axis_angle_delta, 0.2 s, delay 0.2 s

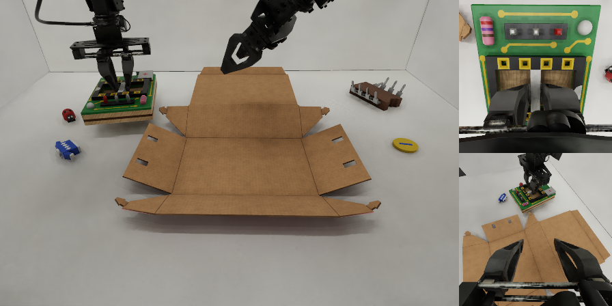R 385 -8 160, 29 64 -71, 92 -38 3, 67. L 471 248 69, -3 0 -100, -18 98 0, 12. Camera -110 -3 320, 80 2 -60, 2 -100 -1

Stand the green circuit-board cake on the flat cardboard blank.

right position: -3.3 -12.8 -0.3; rotation: -0.11 0.10 0.99 20.2
left position: -0.9 -2.0 6.8; rotation: -0.02 -0.25 0.97 4.9; gripper: 0.0
